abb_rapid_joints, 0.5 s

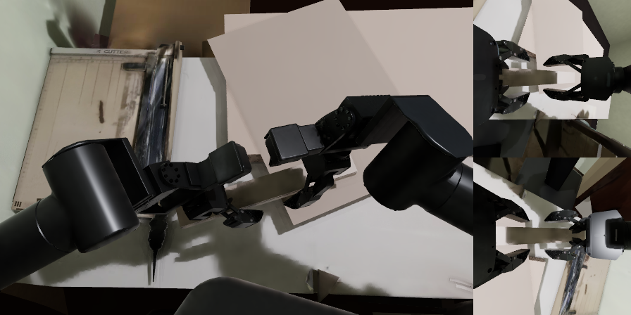R joints -48 -40 63 -116 7 43 76, 367 -38 118, -15 39 -91, 94 35 0, 45. L joints -27 46 -45 -134 38 66 -16, 348 16 117, 22 -61 -76, -94 -34 0, 49. Camera 145 35 838, 35 2 -94, 5 -100 0
T_ROB_R: MoveAbsJ [-48.5,-39.7,63.2,-115.7,6.9,43.4,76.4], vmax, fine, tool0;
T_ROB_R: g_MoveTo 45.3;
T_ROB_L: MoveAbsJ [-27.5,46.1,-45.2,-133.9,38.4,66.4,-15.8], vmax, fine, tool0;
T_ROB_L: g_MoveTo 49.1;

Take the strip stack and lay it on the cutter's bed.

T_ROB_R: MoveAbsJ [-48.5,-39.7,63.3,-115.6,7.1,43.5,76.4], vmax, fine, tool0;
T_ROB_R: g_MoveTo 30.4;
T_ROB_L: MoveAbsJ [-27.1,46.1,-45.1,-133.9,38.4,66.1,-15.7], vmax, fine, tool0;
T_ROB_L: g_MoveTo 30.3;
